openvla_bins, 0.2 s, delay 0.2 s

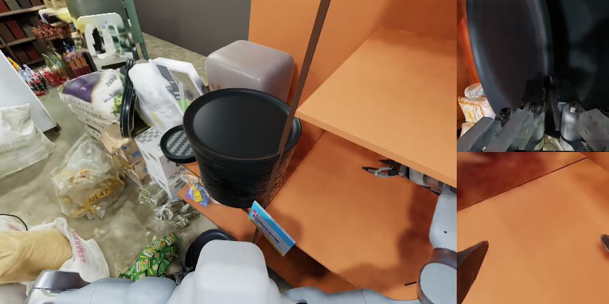R 612 52 903, -37 -14 92, 90 -28 32, 101. L -177 618 1124, 64 2 77, -46 81 36, 7. Camera 1305, 1 -67 -74

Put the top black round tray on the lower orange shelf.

128 128 128 128 128 128 255 128 128 128 128 128 128 0
